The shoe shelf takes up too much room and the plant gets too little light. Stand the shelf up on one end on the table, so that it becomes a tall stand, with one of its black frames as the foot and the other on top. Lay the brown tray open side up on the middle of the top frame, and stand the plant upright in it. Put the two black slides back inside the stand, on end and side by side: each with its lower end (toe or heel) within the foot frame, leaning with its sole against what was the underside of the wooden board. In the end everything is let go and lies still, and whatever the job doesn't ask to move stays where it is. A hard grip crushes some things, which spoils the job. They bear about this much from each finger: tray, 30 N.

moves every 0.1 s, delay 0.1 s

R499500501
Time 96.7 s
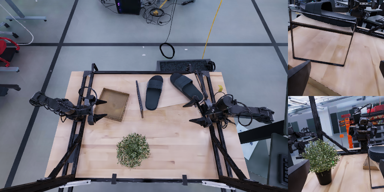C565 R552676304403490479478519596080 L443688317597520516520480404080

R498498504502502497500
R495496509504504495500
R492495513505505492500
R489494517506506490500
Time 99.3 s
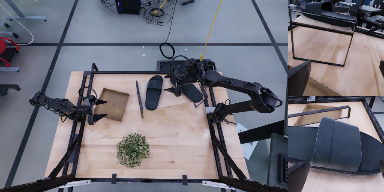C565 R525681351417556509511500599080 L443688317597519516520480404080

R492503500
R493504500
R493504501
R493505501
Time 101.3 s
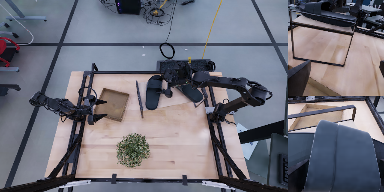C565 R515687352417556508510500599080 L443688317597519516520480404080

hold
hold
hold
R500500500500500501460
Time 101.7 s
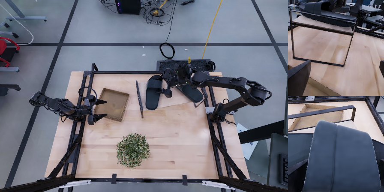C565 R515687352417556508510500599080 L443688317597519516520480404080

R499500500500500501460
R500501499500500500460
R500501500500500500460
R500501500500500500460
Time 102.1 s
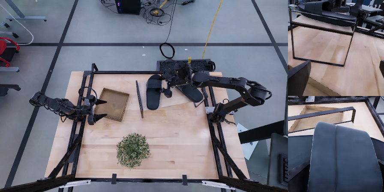C565 R515687352417555509510500599069 L443688317597519516520480404080

R500501500500500500460
R500486500
R501473500
R501464500
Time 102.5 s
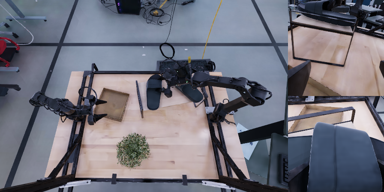C565 R515683352418556509511501599068 L443688317597519516520480404080

R500462500
R500477500
R500491500
R499498500
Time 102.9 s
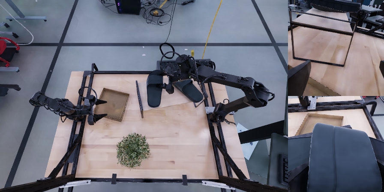C565 R515674352417555509511500599067 L443688317597519516520480404080

R499498500
R500498500
R499498500
R500498500
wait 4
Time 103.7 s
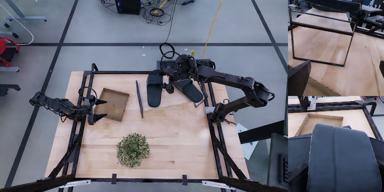C565 R515674352417555509511500599067 L443688317597519516520480404080

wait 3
R499501496500499499490
R496501485501497499490
R495503469503494498490
R494504455505491498490
R496505444507489498490
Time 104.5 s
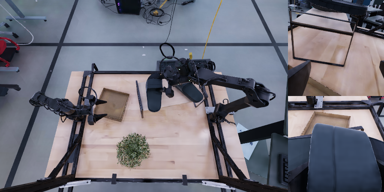C565 R513675341418557504503497600066 L443688317597519516520480404080

R500506436508488498490
R505506430509486498490
R511507429510485498490
R517507430510485499490
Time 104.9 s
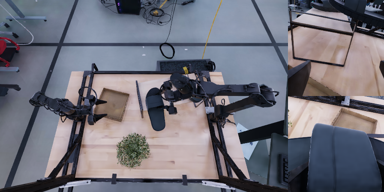C565 R515677314420559495483484597066 L443688317597519516520480404080

R522507434510485500490
R525506440510485501490
R526505448509486502490
R526505457508488502490
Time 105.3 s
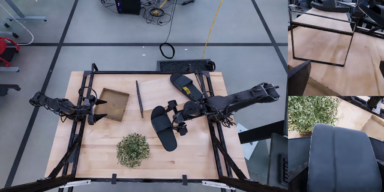C565 R525679289421560486462471588066 L443688317597519516520480404080

R523504466506491502490
R518503476505493502490
R510502487502496501490
R504501495
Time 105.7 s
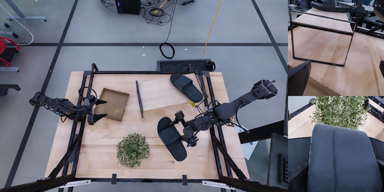C565 R532681278421559481454465582066 L443688317597519516520480404080

hold
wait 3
L504482503501498501500
L508464505502496502500
L514455505502496501500
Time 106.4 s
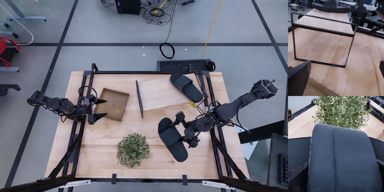C565 R532681278421559481454465582066 L444681318596520519523481405080

L519459504502496502500
L524461505502496502500
L528463503502496502500
L532467504502496503500
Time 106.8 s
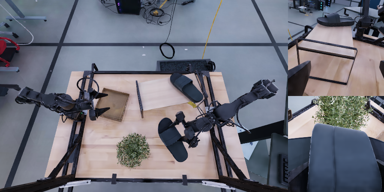C565 R532680278421559481454465582066 L453665320594522525529484406080

L535470503501496503500
L521483503501497501500
L507495500
hold
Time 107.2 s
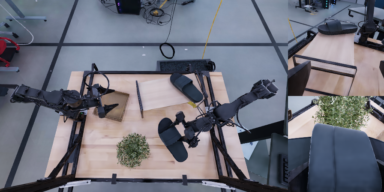C565 R532680278421559481454465582066 L462658321592525530534487407080

hold
hold
L502500500
L506496501
L513492501500499501500
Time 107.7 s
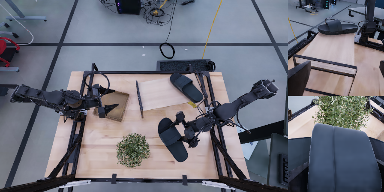C565 R532680278421559481454465582066 L463658321592525530534487407080

L521489502501498501500
L528487503501498502500
L535486506501497502500
L542487507501497502500
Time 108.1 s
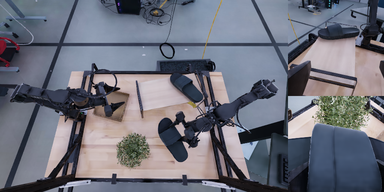C565 R532681278421559481454465582066 L474653323590527534537489408080

L548490509501496502500
L553494512502496502500
L557499514502496502500
L560505518501495502500
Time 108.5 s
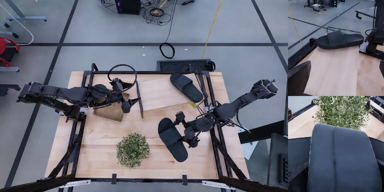C565 R532681278421559481454465582066 L495651327587529539543493410080

L562511520501495502500
L561518523501496503500
L559524524501496503500
L555529526501496502500
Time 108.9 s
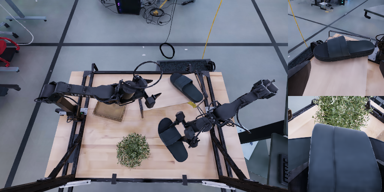C565 R532681278421559481454465582066 L519658336583532545549495413080

L549531527501496502500
L543532526501497502500
L537532525501497502500
L531531522501497502500
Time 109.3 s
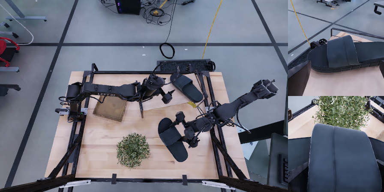C565 R532680278421559481454465582066 L537672347580534550553498415080

L523527518
L516520513501498501500
L509512507
L504505503
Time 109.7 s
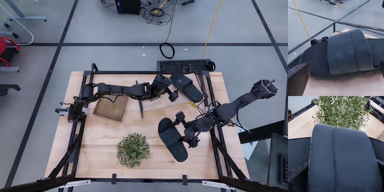C565 R532680278421559481454465582066 L544681352578535552556500417080

hold
hold
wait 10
L505502503500501500500
L509505504
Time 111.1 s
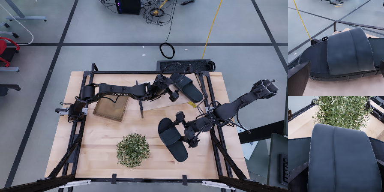C565 R532681278421559481454465582066 L545681353578535552555500417080

L510506506500502500500
L510505504
L509505504500502500500
L505503503
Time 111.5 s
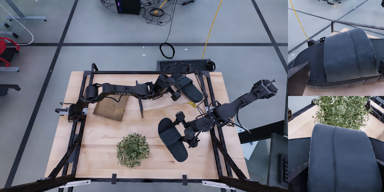C565 R532681278421559481454465582066 L549683355579535550553500415080

L505503502
L505502504
L506503504
L506503503
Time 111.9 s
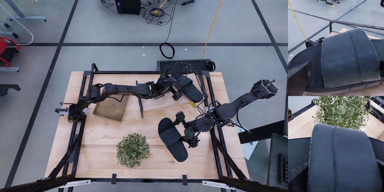C565 R532681278421559481454465582066 L551684356580535549553500415080

L505502503
L504502503
L503501503
L503501503
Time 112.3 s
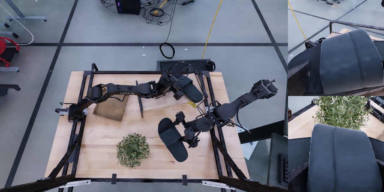C565 R532681278421559481454465582066 L553685357580535550553500415080

L503501502
L503502502
L503502503
L503501503
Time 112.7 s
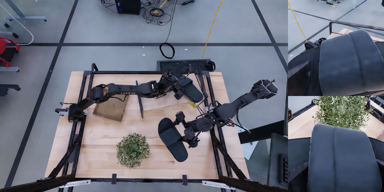C565 R532681278421559481454465582066 L554686358580535550553500415080

L503501502
L503501502
L503502503
L504502502
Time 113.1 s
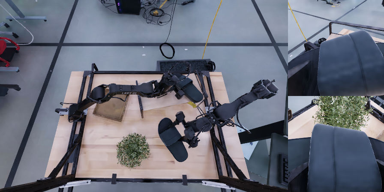C565 R532681278421559481454465582066 L555686358580535550553500415080

L504501502
L502502502
hold
hold
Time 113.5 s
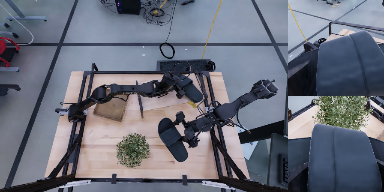C565 R532681278421559481454465582066 L556687359580535550553500415080

hold
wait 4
L500500500500501500460
L500499501500500500460
L500500501500500500460
